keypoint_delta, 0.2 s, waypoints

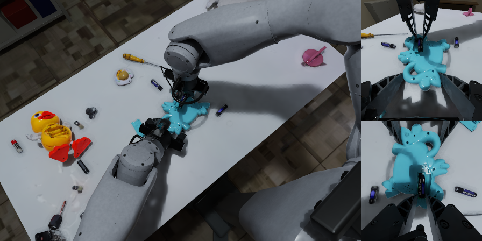R 18 709 321, 0 100 -1, -90 0 44, 15. L -30 735 216, 31 70 65, 90 0 -43, 77. Camera 747, 0 95 31, 100 0 0

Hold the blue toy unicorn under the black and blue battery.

R500501499509500494490500503 L500500500463500518537500483
